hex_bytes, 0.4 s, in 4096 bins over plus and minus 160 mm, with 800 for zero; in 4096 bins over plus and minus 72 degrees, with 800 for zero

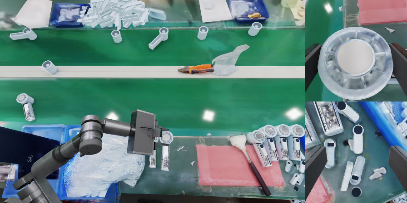R 588 689 -20, 19 91 37, 88 1 -47, 53. L 16 660 116, 76 65 -4, -6 2 -100, 52. Camera 794, -5 92 38, 100 6 0

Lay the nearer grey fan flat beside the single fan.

7AA84B8FB8037FC8025956547FE9CA7F180F80CDDF
